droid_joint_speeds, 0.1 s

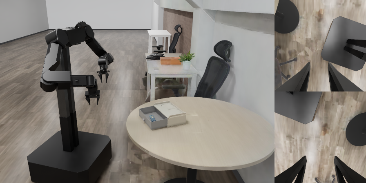R joints -24 48 46 -101 -27 72 60, 394 -242 117, -1 11 -99, 93 37 3, 51. L joints 21 -37 -64 128 31 0 -82, 336 74 180, 16 -28 -95, -95 -31 -7, 34. Torso joints 29. Base. Camera 1168 -1693 799, -27 90 -34, 96 29 0

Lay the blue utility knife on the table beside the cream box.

[0.00, 0.00, 0.00, 0.00, 0.00, 0.00, 0.00, 0.48, 0.00, 0.00, 0.00, 0.00, 0.00, 0.00, 0.00, 0.66, 0.000, 0.048, -0.003, 0.02]
